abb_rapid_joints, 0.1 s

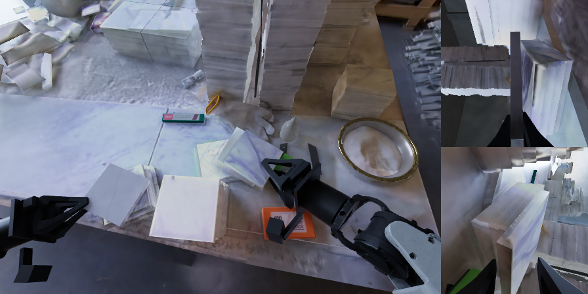R joints -1 -36 37 97 65 13 5, 515 -50 53, 62 71 -34, 22 26 94, 38. L joints -11 57 -27 -83 -74 -39 -46, 421 313 60, 46 -88 -8, -4 7 -100, 11. Camera 349 8 448, 47 10 -88, 7 -99 -7
T_ROB_R: MoveAbsJ [-0.6,-35.7,36.9,96.6,64.5,12.6,4.9], vmax, fine, tool0;
T_ROB_R: g_MoveTo 38.2;
T_ROB_L: MoveAbsJ [-11.2,56.7,-26.7,-83.2,-73.5,-38.7,-46.1], vmax, fine, tool0;
T_ROB_L: g_MoveTo 10.9;

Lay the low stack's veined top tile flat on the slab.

T_ROB_R: MoveAbsJ [-0.4,-35.5,36.4,96.8,63.4,12.8,3.7], vmax, fine, tool0;
T_ROB_R: g_MoveTo 24.7;
T_ROB_L: MoveAbsJ [-10.7,56.3,-27.4,-82.7,-74.3,-38.7,-46.4], vmax, fine, tool0;
T_ROB_L: g_MoveTo 25.9;
